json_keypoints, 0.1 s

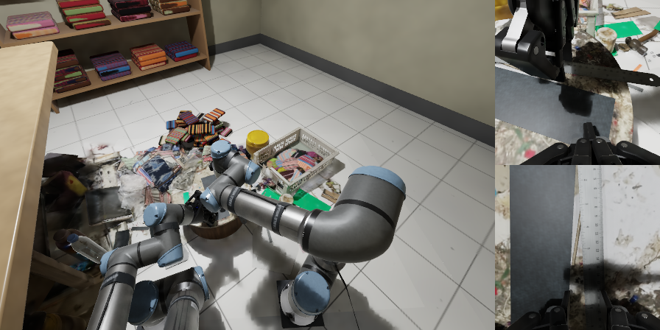R 406 7 35, 0 0 -100, 38 -93 0, 37. L 321 62 28, 39 -51 -77, -80 -60 0, 0. Camera -118 -65 846, 66 -3 -75, -5 -100 0
{"right": {"points": [406.7, 7.1, 155.4, 395.6, 33.1, 35.3, 417.3, -19.9, 35.5]}, "left": {"points": [274.8, 123.4, 119.7, 313.2, 56.0, 27.5, 329.4, 68.4, 27.6]}}

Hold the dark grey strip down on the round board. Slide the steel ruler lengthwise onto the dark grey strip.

{"right": {"points": [400.0, -1.2, 154.4, 388.2, 24.3, 34.3, 411.0, -27.9, 34.5]}, "left": {"points": [275.0, 123.4, 119.5, 313.6, 56.2, 27.3, 329.6, 68.3, 27.4]}}
